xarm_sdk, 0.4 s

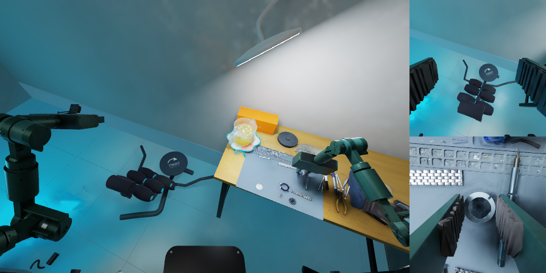R 497 -489 32, 21 -6 -98, -32 -95 -1, 31. L 552 448 340, 74 -2 -67, -3 -100 0, 80. Base. Camera 59 1 830, 64 0 -77, 0 -100 0
right.set_servo_cartesian([497.2, -488.5, 31.9, -179.6, -12.8, -18.6])
right.set_gripper_position(331)
left.set_servo_cartesian([551.6, 448.3, 340.3, -179.6, -47.8, -1.8])
left.set_gripper_position(850)
base.move(0.0, 0.0, 0.0)

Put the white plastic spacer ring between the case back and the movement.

right.set_servo_cartesian([496.4, -489.1, 42.9, -179.6, -12.8, -18.6])
right.set_gripper_position(232)
left.set_servo_cartesian([551.7, 448.1, 340.2, -179.7, -47.8, -1.8])
